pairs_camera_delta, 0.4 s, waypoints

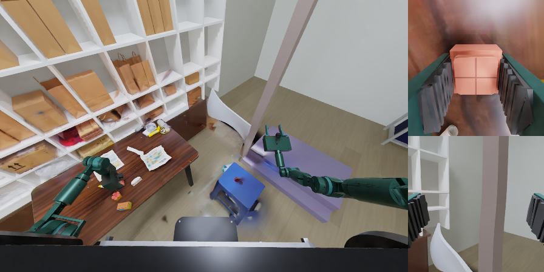R 463 -61 886, 0 -94 35, 100 0 -2, 80. L -552 312 871, 1 63 77, 50 66 -56, 32. Base. Camera 891, -1 -64 -77

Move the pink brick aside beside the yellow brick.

R: position x=+0 y=+0 z=+0 | L: position x=+0 y=+2 z=+5 rotation rx=-0.2 ry=-0.1 rz=-0.1 grip=+16 | base forward=+0 left=+0 turn_left=+0.0
